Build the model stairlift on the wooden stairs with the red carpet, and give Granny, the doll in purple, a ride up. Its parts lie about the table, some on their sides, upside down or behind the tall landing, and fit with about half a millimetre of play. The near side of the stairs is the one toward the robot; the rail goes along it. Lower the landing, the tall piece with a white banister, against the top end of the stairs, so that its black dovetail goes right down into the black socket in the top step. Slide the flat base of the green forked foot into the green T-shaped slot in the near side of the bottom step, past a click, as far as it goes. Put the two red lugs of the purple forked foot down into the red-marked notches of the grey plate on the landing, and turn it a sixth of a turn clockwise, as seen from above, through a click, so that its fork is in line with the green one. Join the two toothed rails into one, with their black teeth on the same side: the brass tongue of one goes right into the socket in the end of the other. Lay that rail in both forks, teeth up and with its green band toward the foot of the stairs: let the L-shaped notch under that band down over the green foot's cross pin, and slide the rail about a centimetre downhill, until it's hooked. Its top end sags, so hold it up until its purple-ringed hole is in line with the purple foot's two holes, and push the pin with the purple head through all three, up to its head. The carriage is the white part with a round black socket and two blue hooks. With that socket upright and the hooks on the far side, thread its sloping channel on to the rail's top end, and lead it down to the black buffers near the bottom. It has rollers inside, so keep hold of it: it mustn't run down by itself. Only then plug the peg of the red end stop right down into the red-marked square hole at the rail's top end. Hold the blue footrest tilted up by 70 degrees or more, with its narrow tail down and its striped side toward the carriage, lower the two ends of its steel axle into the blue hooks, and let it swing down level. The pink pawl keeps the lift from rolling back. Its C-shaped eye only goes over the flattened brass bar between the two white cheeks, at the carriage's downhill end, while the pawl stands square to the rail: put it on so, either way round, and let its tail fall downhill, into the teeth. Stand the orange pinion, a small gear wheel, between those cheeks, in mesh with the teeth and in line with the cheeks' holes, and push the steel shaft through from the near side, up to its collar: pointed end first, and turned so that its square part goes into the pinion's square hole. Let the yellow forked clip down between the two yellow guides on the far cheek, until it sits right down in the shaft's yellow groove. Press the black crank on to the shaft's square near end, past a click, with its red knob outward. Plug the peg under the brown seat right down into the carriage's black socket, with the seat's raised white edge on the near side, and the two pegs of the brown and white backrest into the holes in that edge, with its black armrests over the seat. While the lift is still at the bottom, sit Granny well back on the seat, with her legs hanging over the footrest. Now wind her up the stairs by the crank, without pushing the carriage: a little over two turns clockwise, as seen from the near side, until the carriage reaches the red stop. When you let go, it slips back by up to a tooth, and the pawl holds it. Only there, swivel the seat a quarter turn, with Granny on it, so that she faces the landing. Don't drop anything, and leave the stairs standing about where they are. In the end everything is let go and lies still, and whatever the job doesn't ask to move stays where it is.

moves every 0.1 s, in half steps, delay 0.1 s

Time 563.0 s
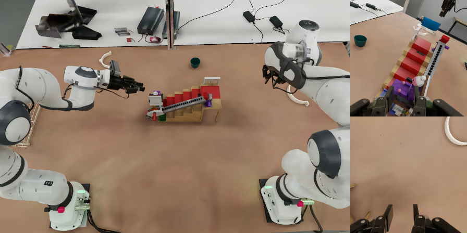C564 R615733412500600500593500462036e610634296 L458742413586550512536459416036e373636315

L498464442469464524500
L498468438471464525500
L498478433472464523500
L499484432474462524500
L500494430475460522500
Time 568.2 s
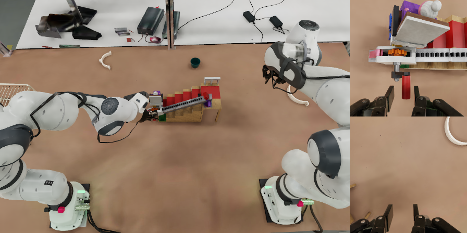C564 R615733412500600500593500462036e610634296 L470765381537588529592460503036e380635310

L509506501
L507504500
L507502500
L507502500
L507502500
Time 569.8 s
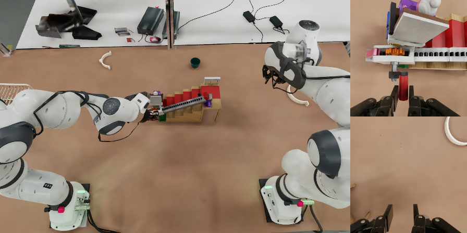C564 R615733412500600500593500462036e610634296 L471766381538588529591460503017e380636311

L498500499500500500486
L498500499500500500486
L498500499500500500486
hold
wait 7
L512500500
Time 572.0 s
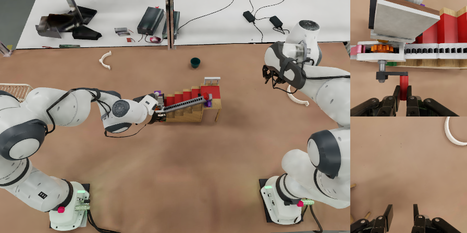C564 R615733412500600500593500462036e610634296 L482769380539587529591458504014e388639316

L549534492
L537534492
L530534490
L522536490499502502490
L516536489
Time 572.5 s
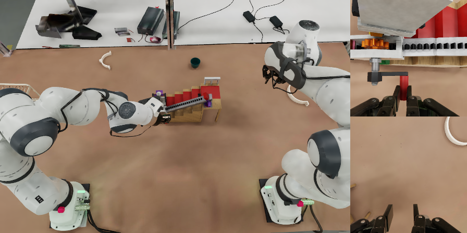C564 R615733412500600500593500462036e610634296 L487774380540587528591458503014e393642319

L510538487497500505490
L505540489
L498542487497498505490
L491544488499498506490
L484542488498498508490
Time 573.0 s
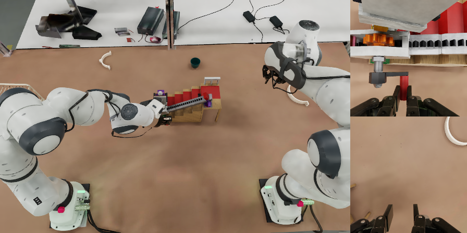C564 R615733412500600500593500462036e610634296 L487778380540588527591458502014e397644320

L479542488498498508490
L474536489498496508490
L468532490499496506490
L467526492499498506490
L466522491499498506490
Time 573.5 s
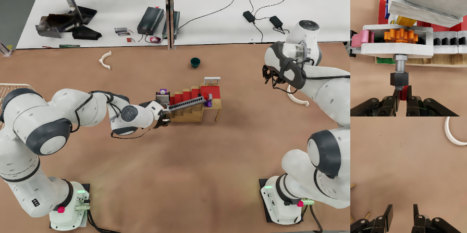C564 R615733412500600500593500462036e610634296 L484783380538589527592460504014e399646320

L462518493500498507490
L456518495500498507490
L453512497500498507490
L449508499502498508490
L446502500502498508490
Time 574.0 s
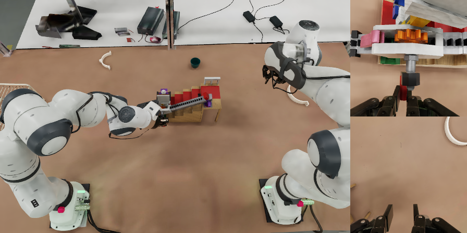C564 R615733412500600500593500462036e610634296 L483783380539588528591458504014e399645320

L442496502502498508490
L454490503502498508490
L467486501503500507490
L469488500503500507490
L471490501503500507490
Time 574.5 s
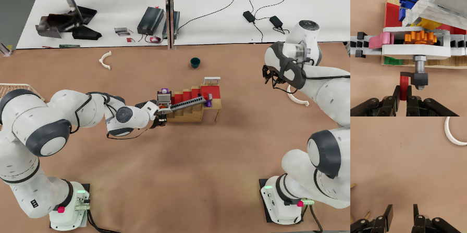C564 R615733412500600500593500462036e610634296 L481783380539588528591458504014e399645319

L471490501503500507490
L471490501501500505490
L471490501501500505490
L471490501501500505490
L472490500501500505490
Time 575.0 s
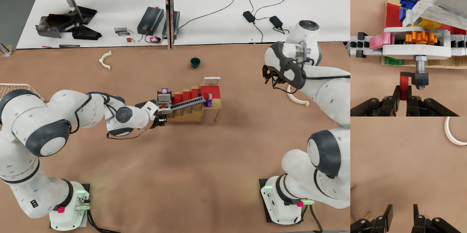C564 R615733412500600500593500462036e610634296 L480782380539588529591458504014e398644319

L477492500
L483496501
L490500501
L495504501
L497508501
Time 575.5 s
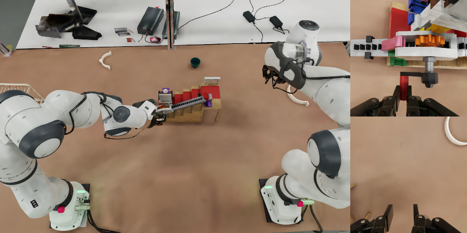C564 R615733412500600500593500462036e610634296 L477780380538588529591460503014e396643317

L499508502
L499508502
L499508502
L488492504
L477476507
L477468507
L480464506501500498490
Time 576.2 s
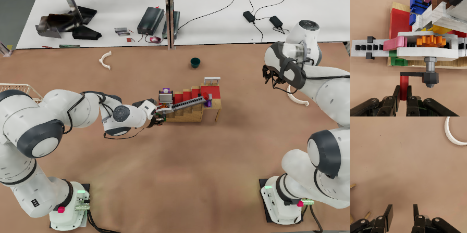C564 R615733412500600500593500462036e610634296 L476779380537588529592460503014e394642317

L485460505
L490460505
L496454507
L500448507
L509436508
